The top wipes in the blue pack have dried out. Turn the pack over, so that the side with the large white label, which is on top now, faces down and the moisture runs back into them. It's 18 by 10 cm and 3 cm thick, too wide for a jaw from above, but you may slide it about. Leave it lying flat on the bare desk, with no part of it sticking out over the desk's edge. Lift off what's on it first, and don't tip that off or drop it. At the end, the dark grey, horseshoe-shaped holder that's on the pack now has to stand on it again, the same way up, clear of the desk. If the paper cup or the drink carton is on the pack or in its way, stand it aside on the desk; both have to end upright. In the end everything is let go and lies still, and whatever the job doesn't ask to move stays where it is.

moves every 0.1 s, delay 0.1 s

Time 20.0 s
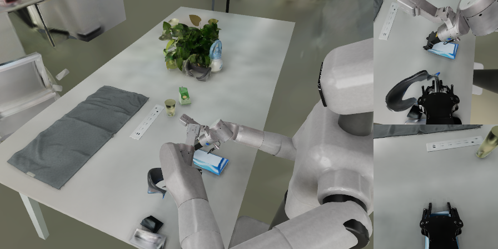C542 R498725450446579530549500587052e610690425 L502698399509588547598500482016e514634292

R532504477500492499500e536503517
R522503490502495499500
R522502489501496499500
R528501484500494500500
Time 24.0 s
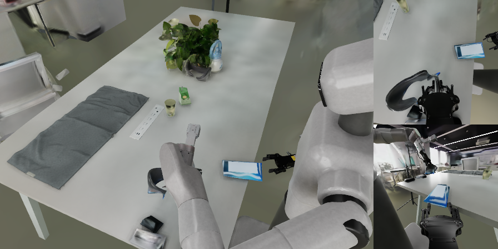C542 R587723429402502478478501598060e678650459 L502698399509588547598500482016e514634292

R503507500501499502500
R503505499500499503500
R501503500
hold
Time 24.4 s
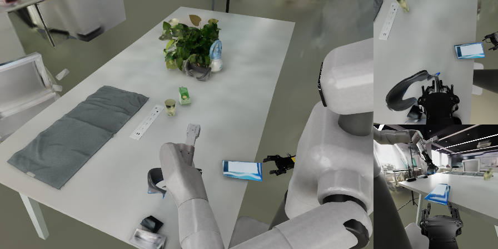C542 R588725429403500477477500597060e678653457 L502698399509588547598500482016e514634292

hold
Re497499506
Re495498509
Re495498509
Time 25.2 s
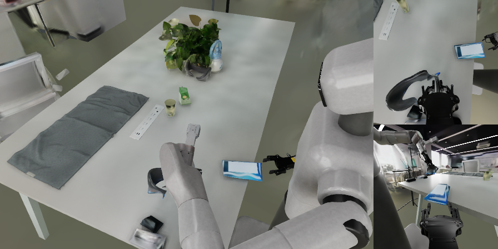C542 R588725429403500477477500597060e680654453 L502698399509588547598500482016e514634292

Re494499510
R500500500522500505500
R500500500544500510500
R501502506555504512500e518519389
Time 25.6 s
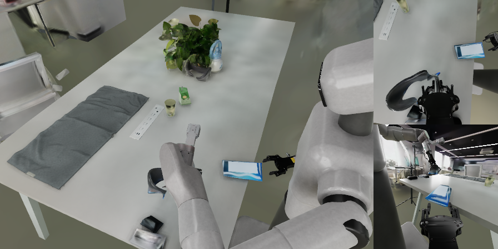C542 R587725427404498473474483595060e682655447 L502698399509588547598500482016e514634292

R503503508561505513500e502521389
R503504508568505514500e496515416
R504504507575505516500e496508443
R505502504583503518500e498503461
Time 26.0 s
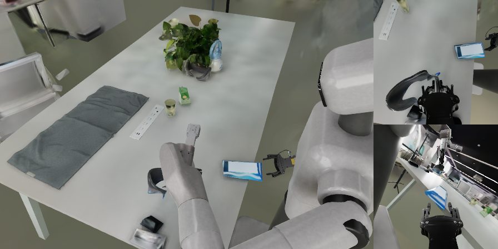C542 R586726429403500476482435574060e685659424 L502698399509588547598500482016e514634292

R506495500589499521500e499500473
R496487496568496519500e498502484
R486484494542494514500e496505494
R478490497512498506500
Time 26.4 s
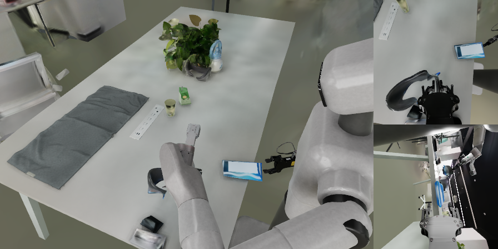C542 R585726430403501478498400501060e684661416 L502698399509588547598500482016e514634292

R476496498
R477497495
R477497494
R485497496500500501460
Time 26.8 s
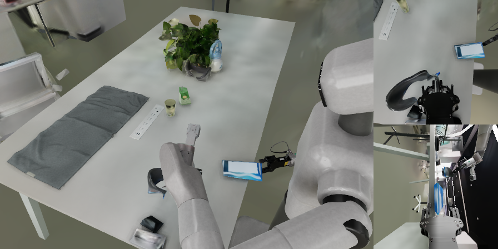C542 R577726429403501477499400500060e682663415 L502698399509588547598500482016e514634292

R494497499500500501460
R498498500500500500460
R499499500500500500471
R499498500500500501475
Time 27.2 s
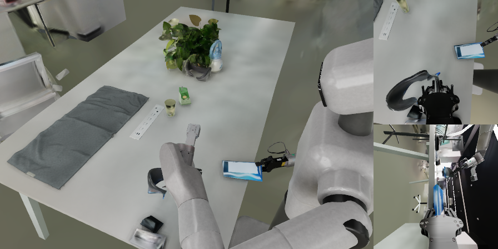C542 R575726428403501477499400500026e682664415 L502698399509588547598500482016e514634292

R499498500500500501476
R499498500500500501476
R499483500
R499468500
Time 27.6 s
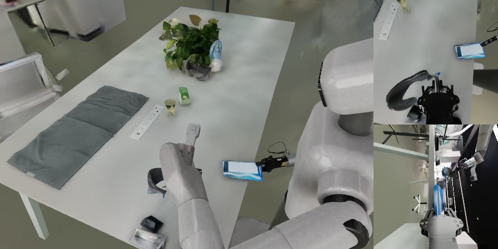C542 R575724428403501477499400500025e683662414 L502698399509588547598500482016e514634292

R500455500e519471499
R501450499e521466500
R503447497
R503447497
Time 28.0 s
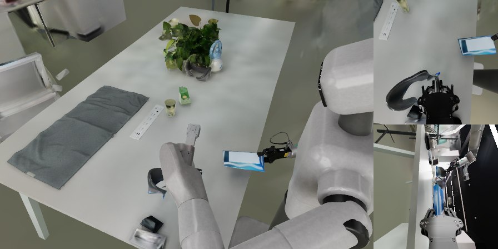C542 R574707429402500478500400500025e688654413 L502698399509588547598500482016e514634292

R502469498478499495490
R501490499456499490490
R501501498450499488490
R501501498450499489490
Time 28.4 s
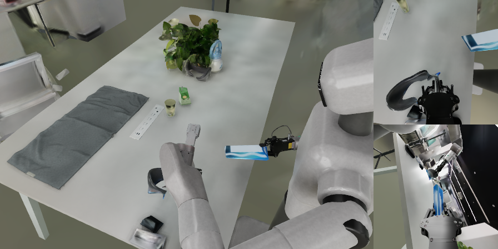C542 R574696430402500479490413547025e692645417 L502698399509588547598500482016e514634292

R502501495447498488490e506478570
R503503494443497487490e499473588
R503505492440495486490e488473595
R504506491438495485490e475476596
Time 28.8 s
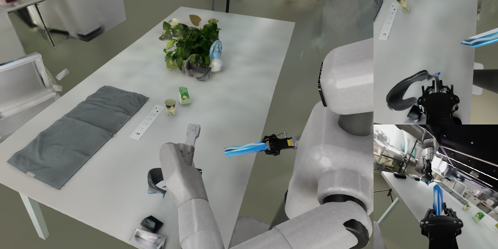C542 R574695431402498481483463591025e691640437 L502698399509588547598500482016e514634292

R504505492436495485490e462479595
R503505492435495484490e452482589
R502504494434496484490e450486576
R502502495431497484490e457489557
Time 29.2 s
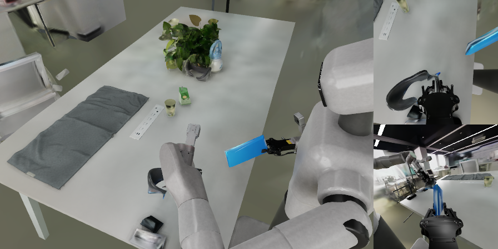C542 R575696429402500479480532593025e683634461 L502698399509588547598500482016e514634292

R502500498427498484490e467491541
R502498500422499483490e476492528
R501493502417501484490e483493520
R500489504415503485490e487494514
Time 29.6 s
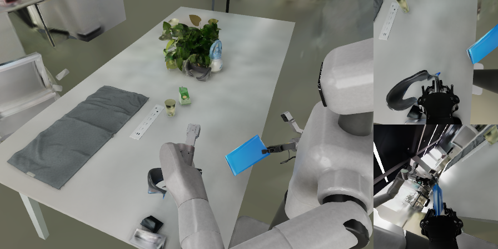C542 R576700427403505476491585552025e675633471 L502698399509588547598500482016e514634292

R498485505437504491490e491495510
R498485506465503498490
R499493500493500501490
R500498499
